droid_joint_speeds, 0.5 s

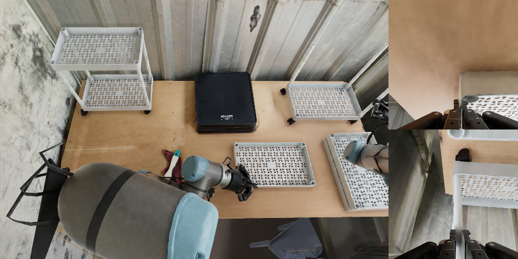R joints -120 -126 -116 35 113 -16, 593 -672 165, 91 -6 -40, 3 100 -7, 12. L joints -114 -122 -131 6 47 -301, 330 -189 26, -2 -74 -67, 100 -3 0, 4. Camera 117 55 891, 47 -4 -88, -4 -100 2

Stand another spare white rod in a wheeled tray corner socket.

[0.00, -0.03, 0.00, 0.04, 0.00, 0.02, 1.00, 0.00, 0.00, 0.00, 0.00, 0.00, 0.00, 1.00]
